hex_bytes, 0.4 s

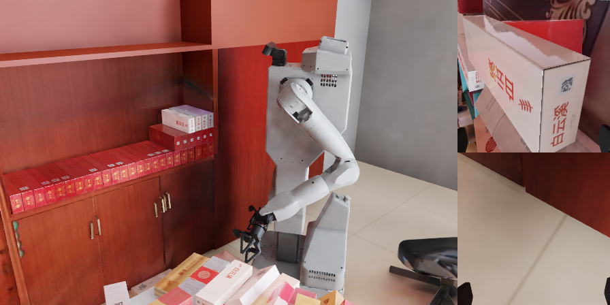R 142 1375 2356, -72 67 19, 25 0 97, 89. L 71 1026 1495, -45 52 -73, 27 85 44, 88. Base. Camera 1138, 0 34 94, 100 0 0

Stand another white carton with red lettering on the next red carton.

80080080080080080002B7EF8709BE86F803805048800800800
